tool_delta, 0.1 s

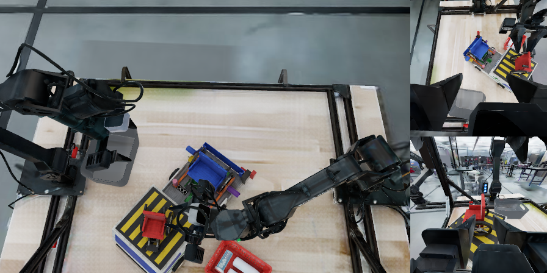R -86 782 153, -94 31 16, 17 0 99, 33. L -183 688 306, 53 85 -3, -6 0 -100, 80. Camera 1013, -1 91 42, 100 1 0

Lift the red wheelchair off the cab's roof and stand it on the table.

R503499517499500500499 L500500500500500500500
